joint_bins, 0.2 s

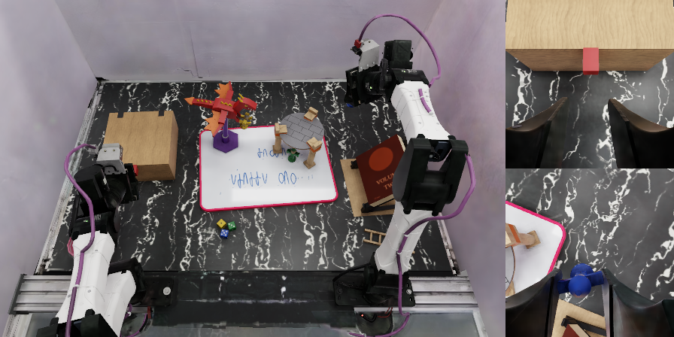R joints -3 113 102 -35 -23 -22, 517 -287 192, 66 33 -67, 46 -89 2, 41. L joints 14 43 22 -9 9 5, 267 348 121, 86 5 -50, 6 -100 0, 41. Camera -168 12 930, 51 -1 -86, 0 -100 1

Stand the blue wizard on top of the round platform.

140 116 118 128 137 137 0 128 128 128 128 128 128 118
